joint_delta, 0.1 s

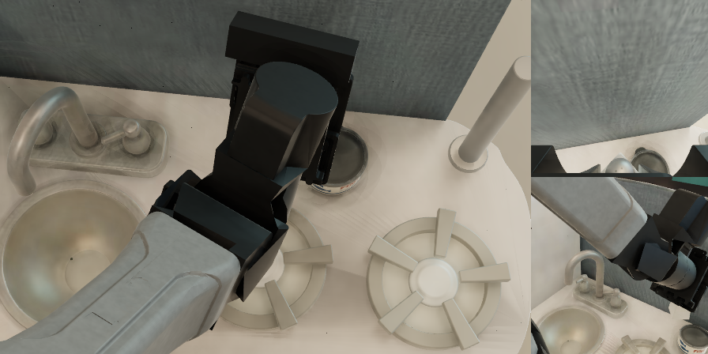R joints -27 74 27 10 -12 -9, 305 -122 111, 80 -16 -58, -20 -98 0, 39. Camera 13 -119 823, 32 2 -95, 7 -100 0

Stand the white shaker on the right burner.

R432473518414507506461
